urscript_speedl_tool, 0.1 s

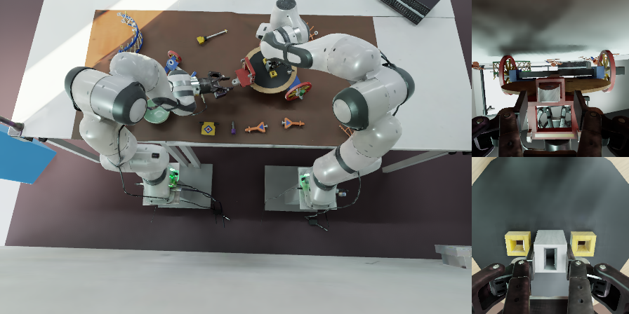R 171 1021 732, -1 100 -1, -38 0 92, 33. L -30 1064 654, 89 33 31, -31 -5 95, 53. Camera 1142, 0 97 25, 100 0 0

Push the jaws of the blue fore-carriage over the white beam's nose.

speedl(in_tool([0.000, 0.000, 0.000, 0.00, 0.00, 0.00]), a=5) # right
rq_move(254) # right
speedl(in_tool([0.025, 0.058, -0.077, 0.15, 0.59, 0.35]), a=5) # left
rq_move(63) # left
